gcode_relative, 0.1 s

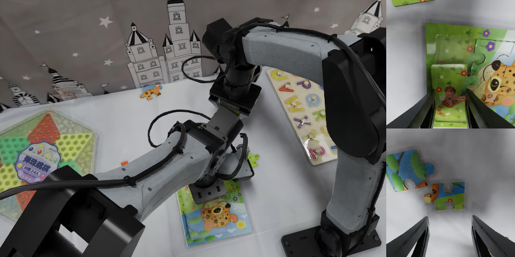R 345 -118 34, -1 0 -100, -66 -75 0, 54. L 178 -7 23, -1 -11 -99, -100 -5 2, 38. Camera 7 67 684, 43 -11 -90, -25 -97 0

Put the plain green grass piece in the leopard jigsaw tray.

T1 G91 G1 X0.0 Y0.0 Z0.0 A0.0 B0.0 C0.0 S54.7
T2 G91 G1 X0.0 Y-0.2 Z-0.4 A0.0 B0.0 C0.0 S25.5
